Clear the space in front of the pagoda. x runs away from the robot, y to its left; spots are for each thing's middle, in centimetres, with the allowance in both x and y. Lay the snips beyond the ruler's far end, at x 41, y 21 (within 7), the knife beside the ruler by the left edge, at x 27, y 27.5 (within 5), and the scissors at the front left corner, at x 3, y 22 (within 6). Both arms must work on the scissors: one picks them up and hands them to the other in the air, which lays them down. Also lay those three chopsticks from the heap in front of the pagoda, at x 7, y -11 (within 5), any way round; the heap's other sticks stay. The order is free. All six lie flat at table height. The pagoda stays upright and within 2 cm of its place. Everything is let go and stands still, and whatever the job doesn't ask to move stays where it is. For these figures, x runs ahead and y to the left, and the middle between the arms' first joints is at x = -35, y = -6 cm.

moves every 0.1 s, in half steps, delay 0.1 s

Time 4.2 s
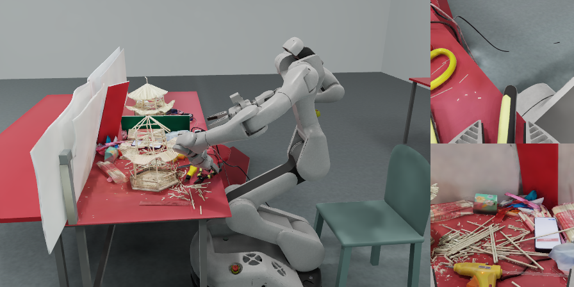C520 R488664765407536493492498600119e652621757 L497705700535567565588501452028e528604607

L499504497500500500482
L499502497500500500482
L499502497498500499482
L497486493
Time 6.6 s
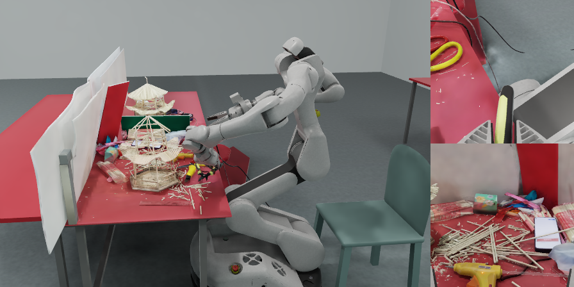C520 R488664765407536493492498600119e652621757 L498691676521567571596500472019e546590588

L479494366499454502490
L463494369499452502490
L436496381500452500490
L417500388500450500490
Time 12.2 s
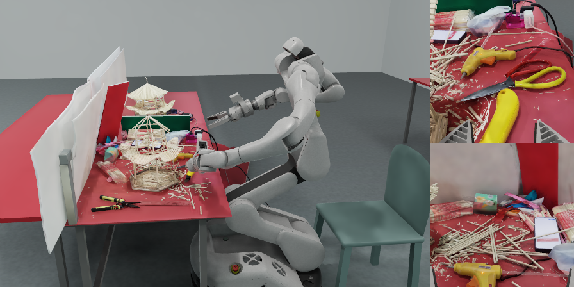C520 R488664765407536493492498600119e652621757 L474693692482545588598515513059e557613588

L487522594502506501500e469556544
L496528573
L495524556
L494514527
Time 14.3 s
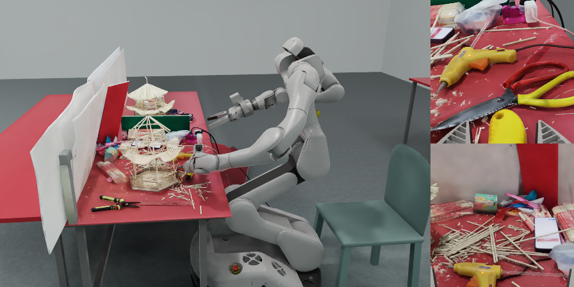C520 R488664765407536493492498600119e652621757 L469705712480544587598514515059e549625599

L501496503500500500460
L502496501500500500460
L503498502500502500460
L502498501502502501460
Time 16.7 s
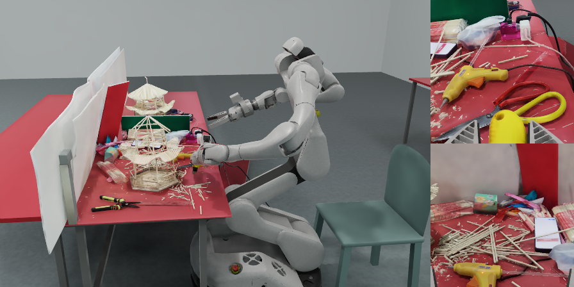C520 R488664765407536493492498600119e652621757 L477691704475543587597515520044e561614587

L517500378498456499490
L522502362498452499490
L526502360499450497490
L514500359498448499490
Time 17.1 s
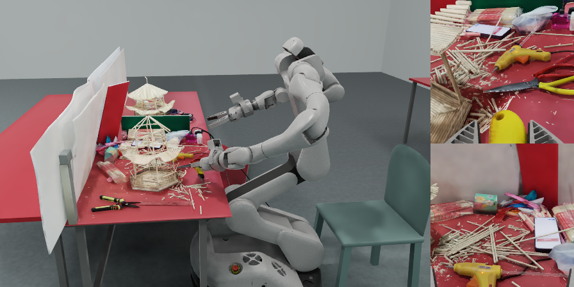C520 R488664765407536493492498600119e652621757 L476688679448543574585516550044e576601579

L527520358500444493490e600460503
L516534337502430489490e609480503
L496532305502414489490e627504503
L468538283502402489490e614524504
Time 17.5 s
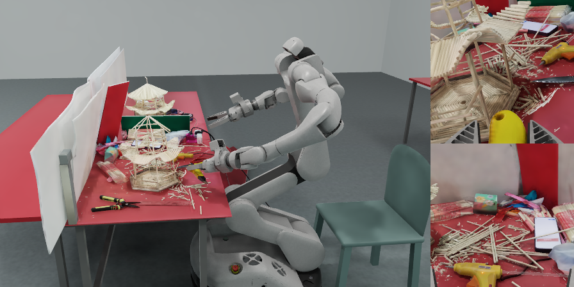C520 R488664765407536493492498600119e652621757 L472685664432540561571518568044e588597579

L452550267501396487490e594550505
L446562306501410487490e551584513
L425536388502436494490
L381490419501446506490
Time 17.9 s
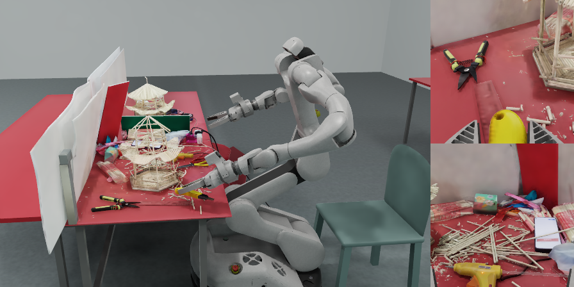C520 R488664765407536493492498600119e652621757 L462695626412547511520515597044e599609581

L366476419501448510490
L371486423500450507490
L378492427501454506490
L409508456502472504490e428572561
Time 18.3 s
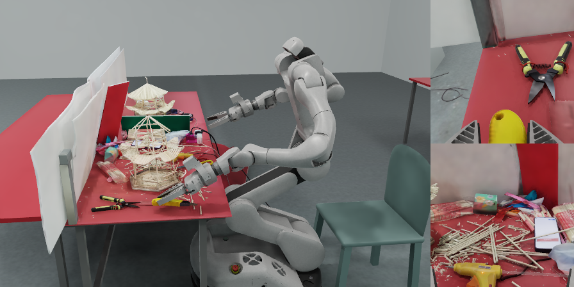C520 R488664765407536493492498600119e652621757 L440697609414545478483516597043e587631590

L439526480502486504490e454548546
L471536498
L482524503
L490506501499500502521
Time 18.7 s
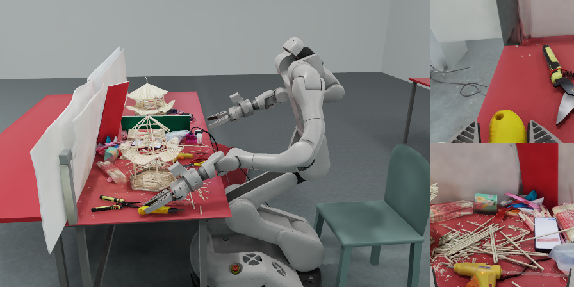C520 R488664765407536493492498600119e652621757 L430703604416545469473515595043e578640598

L495500504499502502521
L495496504499502502520
L498498503500502500505
L498498503
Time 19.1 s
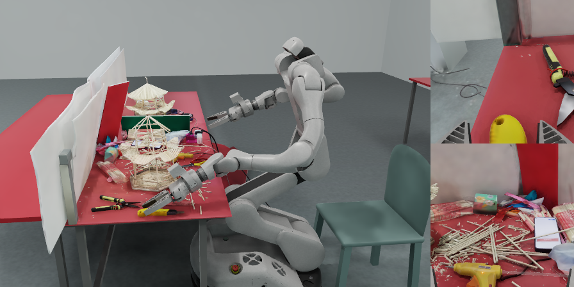C520 R488664765407536493492498600119e652621757 L429704604416544469473515595062e577640599

L497498505
L498498503
hold
hold
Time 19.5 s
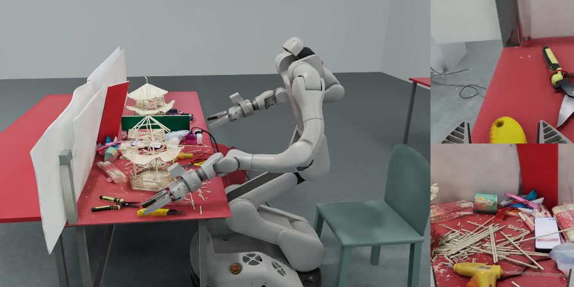C520 R488664765407536493492498600119e651622758 L429703604416544469473515595062e578640598

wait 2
R497506498500496496500 L511478505
R492514495501490491500 L522454507
R487516491502486489500 L547434516496512495500
R483518489503484488500 L569430530495526490500
R480522487502482485500 L580448539489542484500
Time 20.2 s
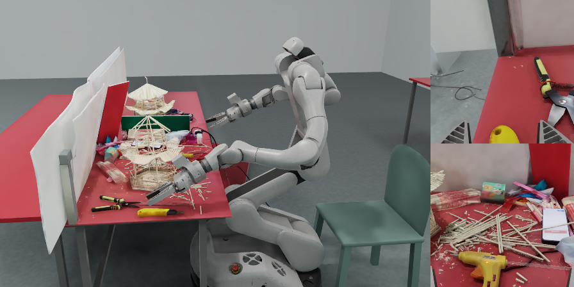C520 R487668765411543487485497599119e646629762 L434692607415546475479515597062e583633593

R476522485502478482500 L586474548487552480500
R477524476502480478495e386598574 L588486544486554477500e556374450
R477526469505484474495e358596570 L591492544487554475500e550388470
R478526464507488474488 L597502548488552474500
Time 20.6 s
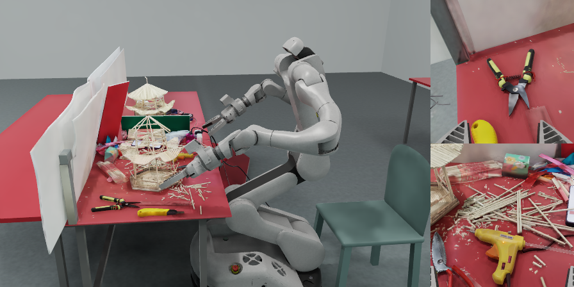C520 R484676760421557476471500596115e629646774 L449681617416555502517522596062e594611581

R477522469507490478490 L598506551487552473500
R483512486508496484500e383492641 L566518530492530483500
R489522484510498473482e349480643 L560516529494530484500e519496500
R492532471512500463482e316452665 L569492544491544480500e512488500
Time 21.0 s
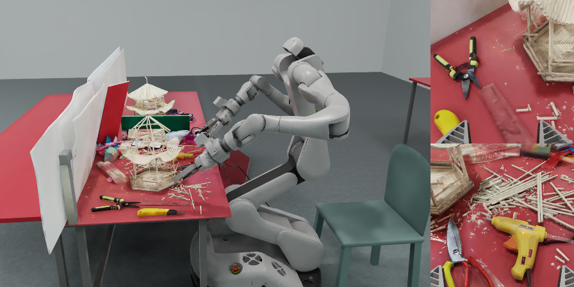C520 R481680753429565473466503594098e607653790 L464680625429566522548524584062e600596579

R495538463515502455475e289368726 L568480550490550479500
R498546466520506446483e254280751 L566488556490552479500
R508568488525514438476e228232725 L555492559489552481500
R511592524537524431484e216212670 L549492565490552482500e434446503
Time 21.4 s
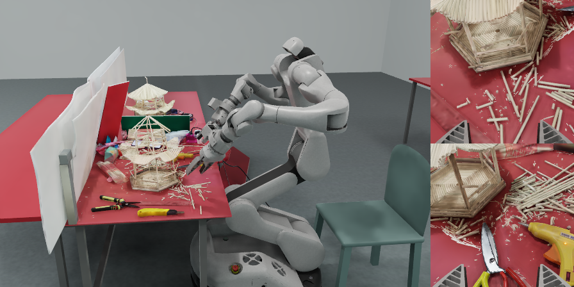C520 R480679735439570464457510590060e587645809 L479677637452578540578518559062e598589578

R504606576541532436490e256242610 L540494571490552482493e416478501
R480590639548546450500e313260580 L496474536492530497493
R462588670547552456500e350280556 L492462554490540496500e428550494
R453566677545558467500e381288541 L484460540493530500500e444556495
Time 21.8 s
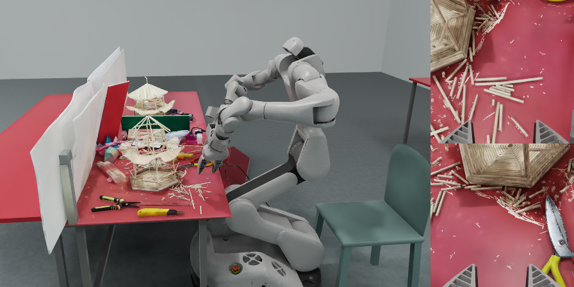C520 R488689717458582462450515585045e558627822 L490682647475585547593508536055e586586579

R452556668542558472500e379280522 L488460566495538497500e416570501
R454550653538558477500e380286506 L491462584494546494500
R458544644535556482500e393304500 L485462569497536498496
R461542643536552488500e403316495 L477464547499522502495
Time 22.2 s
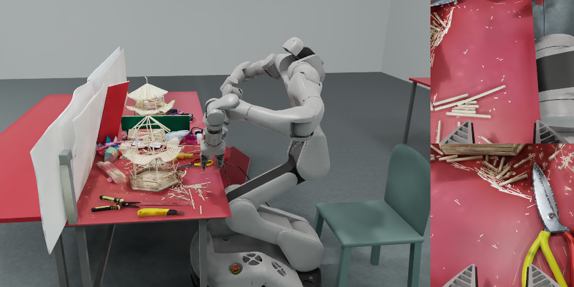C520 R489697720466589471457513590045e545615823 L494681659495588546600500509054e572597579

R461530643533546493500e426336498 L488486519500510500500e468488506
R454518642532540499500e447358502 L485488505
R450504627527532503500e466384505 L488494497
R447488597519524507500e481416504 L494498498
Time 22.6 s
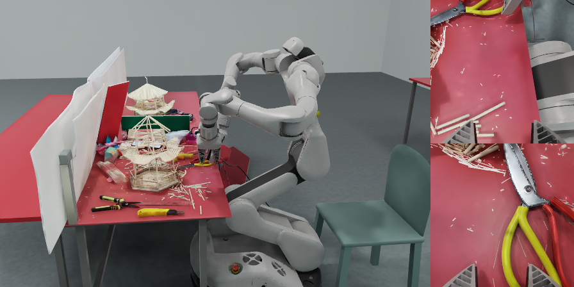C520 R491704729470594484470507595045e536602822 L492678663499589547600500502051e565598581

R450476549510514511500e490452501 L496498500
R469478508503504507500 L496500500
R491494499
hold
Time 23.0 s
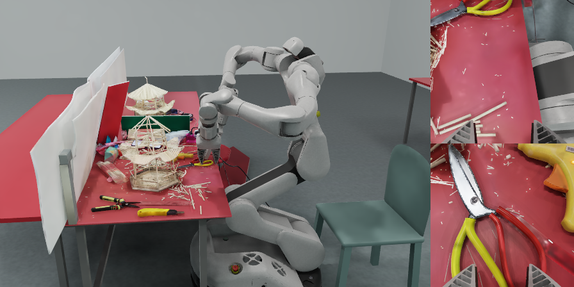C520 R484701738466594493478500597045e534593822 L492678663499588547600500502051e565597581

hold
hold
Re492472497
Re479446492
R486488496e471434486
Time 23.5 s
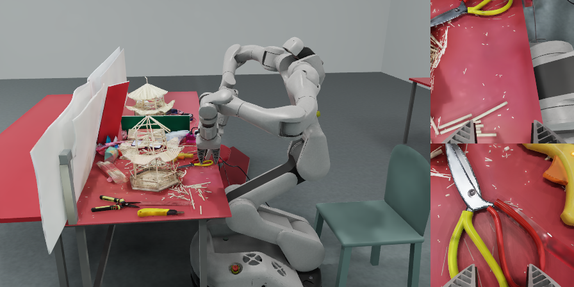C520 R486702739467594493478499598045e532590822 L492678663499588547600501502051e565597581

R489492498e470430481
R488494500e466424476
R488494507e468420472
R490494512
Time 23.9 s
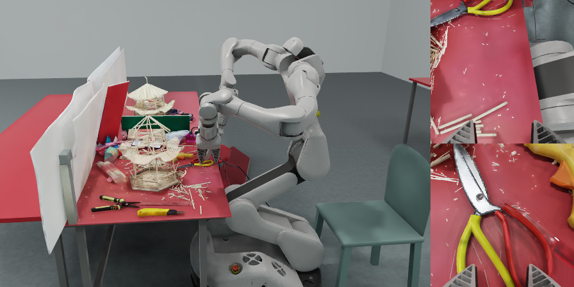C520 R485702737467594492477500597045e527581819 L492678663498588547600501502051e565597581

R491496513
R501504513
R502504508
R500500504
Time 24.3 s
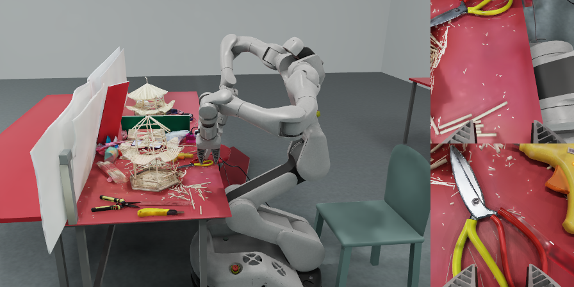C520 R484701738466594493477499597045e525576817 L492678663498588547600501502051e565597581

hold
hold
hold
hold
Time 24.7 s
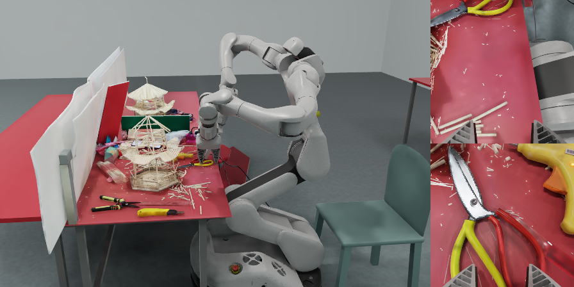C520 R484701738466594493478499597045e524574816 L492678663498588547600501502051e565597581

hold
R500502500498488499500
R500504500498474499500
R494502501502464501500
R494502501502460501500
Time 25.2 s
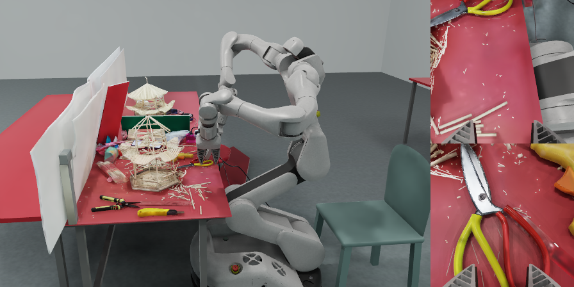C520 R485702738468594488466501594045e526573817 L492678663498588547600501502051e565597581

R495502504502466501500
R494500506502474501500e516506512
R496504502502486501500e513520513
R497512501
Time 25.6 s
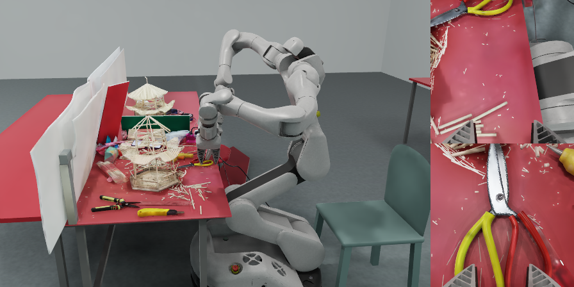C520 R484702737470594481447500585045e528571819 L492678663498588547600501502051e565597581

R499520502
R494522498
R492522495e496526500
R493522496e497530501
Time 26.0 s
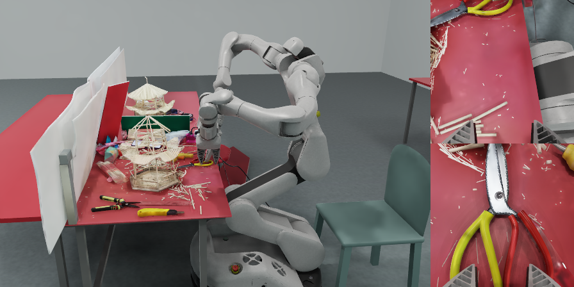C520 R483705737471594481446500584045e527574818 L492678663498588547600501502051e565597581

R504520505
R504510505
R499502502500498500460
R496500502500498500460
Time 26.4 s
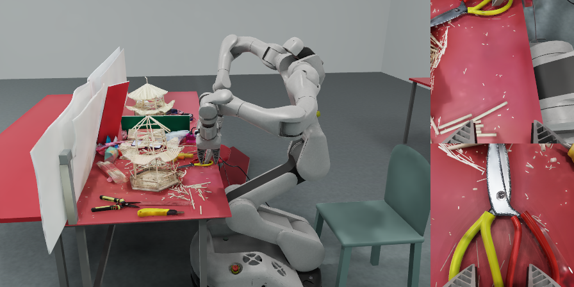C520 R483708736471594481446500584034e527577818 L492678663498588547600501502051e565597581

R499500502502500501478
R499500502502500501478
R501500498500500500478
R513472501
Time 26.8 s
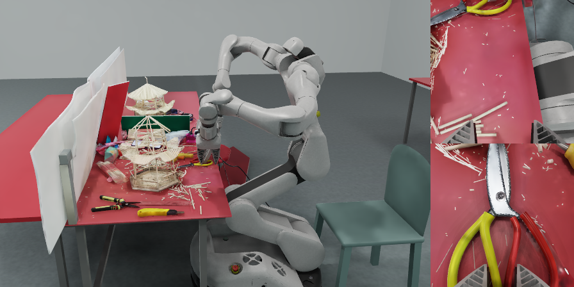C520 R482708737470594482446499584023e527577819 L492678663498588547600501502051e565597581

R523444505
R522436507
R516438505
R507464504e529502518
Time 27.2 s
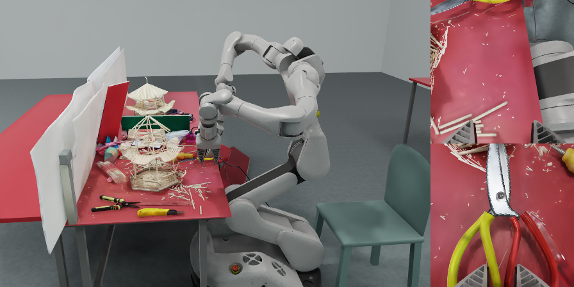C520 R487698738471594481446500584023e532574822 L492678663498588547600501502051e565597581

R499486502e513510509
hold
hold
hold
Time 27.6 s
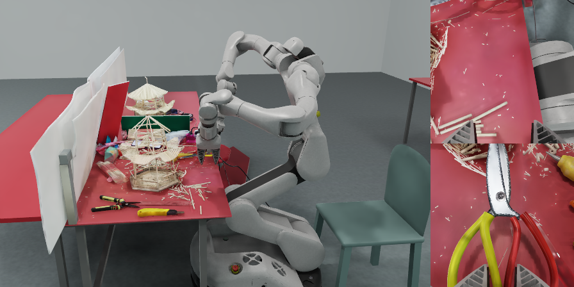C520 R487695738470594481446500584023e535574824 L492678663498588547600501502051e565597581

hold
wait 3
R502496482500488500490
R505494463500476500490
R508492439500460500490
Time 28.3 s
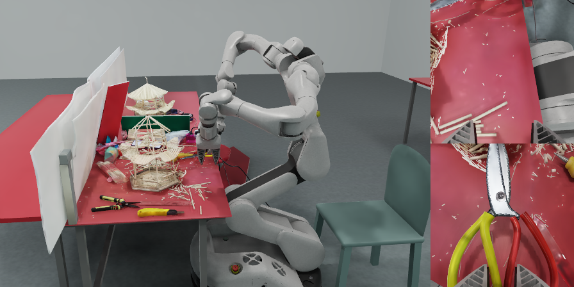C520 R488695735472594479441500581023e533573822 L492678663498588547600501502051e565597581

R512492422500448500490
R512492415503442499490
R510494414503440499490
R505496411503440499490
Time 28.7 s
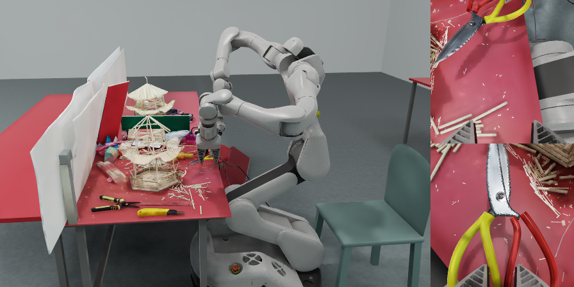C520 R490692718481593470416501554023e521567812 L492678663498588547600501502051e565597581

R502496411503442499490
R500496415502444501490
R500496422502448501490
R500498441503462499490
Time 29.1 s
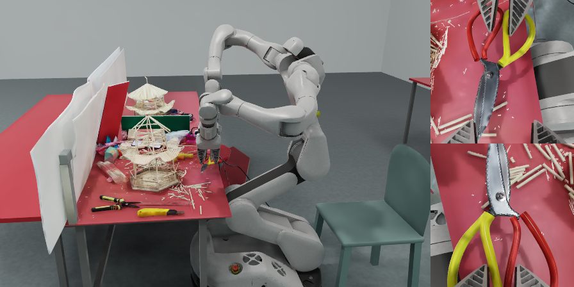C520 R490690699495593465401500515023e510563797 L492678663498588547600501502051e565597581

R500498460503474499490
R499500480502488501490
R498500492
hold
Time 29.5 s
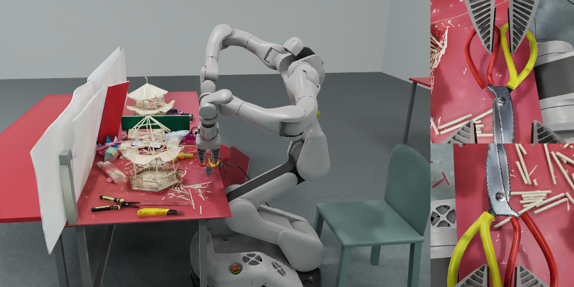C520 R490690692500594466400500499023e506562788 L492678663498588547600501502051e565598581

hold
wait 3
L500518512
L498538522
L499548528
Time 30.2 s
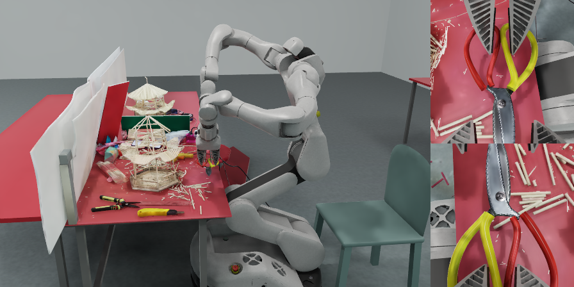C520 R490690692500594466400500499023e506562788 L491680664498588547600501502051e564598581

L500548526e480504506
L500540522e483492504
L489520510
L492506505
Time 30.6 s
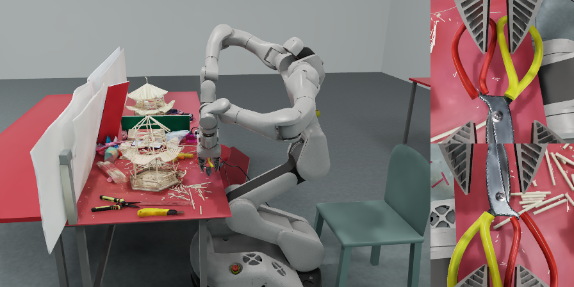C520 R490690692500594466400500499023e506562788 L492690669499588547600500502051e561600583

hold
L497500501499500502460
L497500501499500502460
L500500500500500500470
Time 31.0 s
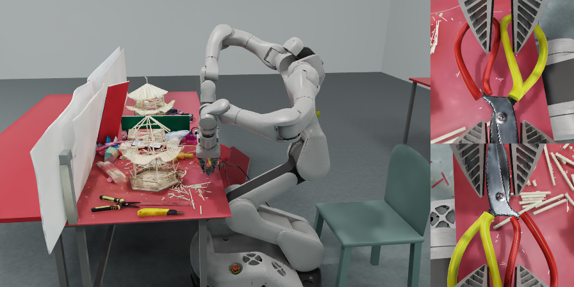C520 R490690692500594466400500499023e506562788 L491690669498589547600501502029e560601583

L502500501500500500473
L502500501500500500473
L502500501500500500473
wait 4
R500500500500500500517
R500500500500500500517
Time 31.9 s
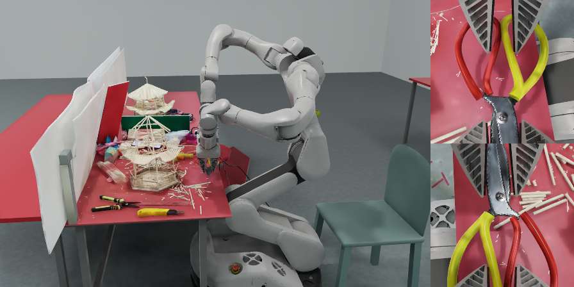C520 R490690692500594466400500499023e506562788 L491690669498589546600501502028e561601583

R500500500500500500515
hold
hold
hold
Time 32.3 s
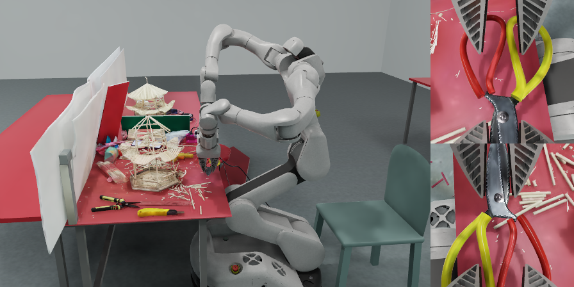C520 R490690692500594466400500499037e507562789 L491690669498589546600501502027e561601583

hold
R500474512
R498450525
R481446566500518500500 L503502476
R465454603500534500500 L510504454500498500490e529466485
R452474619499550502500 L517512418497496501490e552450478
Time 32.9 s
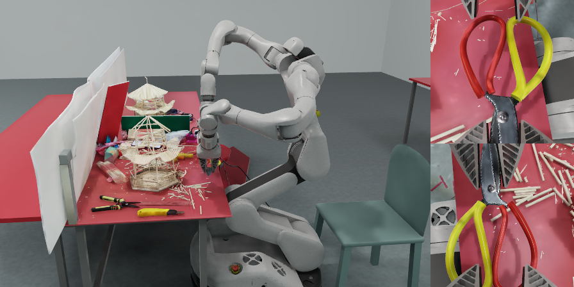C520 R488682700498594465400500507037e512558796 L492690667499588547600500502027e563599582

R445492619498558503500 L520512391497494501490
R442504617499560502500 L527516377497492501490
R439506610500560500500 L531520370497492501490
R430512605500560500500 L531520370498492499490
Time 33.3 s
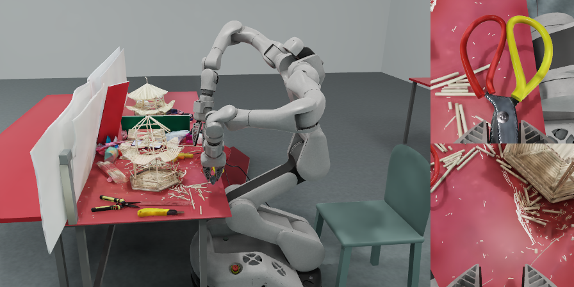C520 R477681724483593468411499546037e524561813 L496692647496588546600502506027e574589578

R421516601499560502500 L543532378499494497490
R413522592499560502496 L561558394501496491490e550524503
R407524583497560501500 L566572393499496490490e539526501
R404534579497558501493 L559582419499496490490e526542500
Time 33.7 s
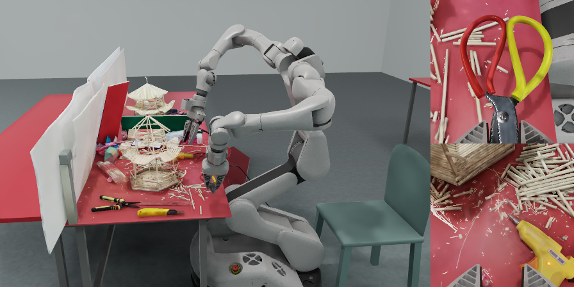C520 R459684743470593478439499580035e529566819 L497693626491589545599505510027e583588578

R401538577499558502495 L545580455501498491490
R415552559500546500500 L512546484
R430566543501536498500 L499524490
R460566522501518498500 L496508495502502501524
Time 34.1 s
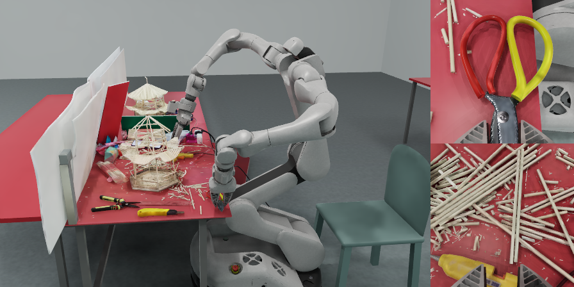C520 R440692757463592489473500596029e525571816 L504706617494589546599501512027e586595578

R484560506 L499504497500502500524e502516501
R498536499 L497500498500500500521
R501514498
L506480494498496499507
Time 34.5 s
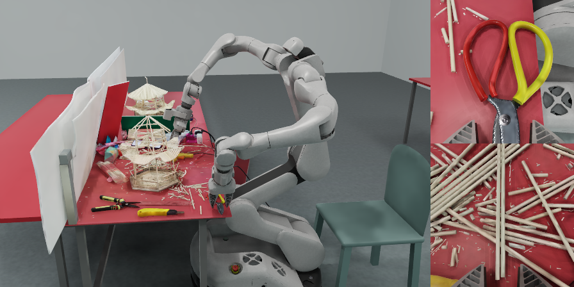C520 R436701758463593492478500598029e520575813 L504706618494588546599501511048e587596578

L511460490498490499506
L525446490498486499512
L544448490497484493510e574508500
L554466497502486489509e569528499
